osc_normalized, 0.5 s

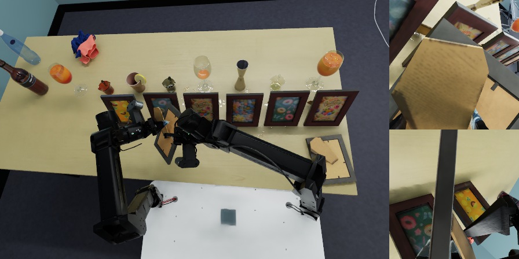R 214 188 208, 14 69 -71, -16 72 67, 13. L 263 248 206, 49 -66 -57, -9 -69 72, 52. Camera -14 11 943, 33 14 -93, 5 -99 -13

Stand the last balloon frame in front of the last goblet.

[-0.005, 0.000, 0.001, 0.000, 0.000, 0.000, 1.00, -0.057, 0.041, 0.028, -0.058, -0.248, 0.259, 0.75]
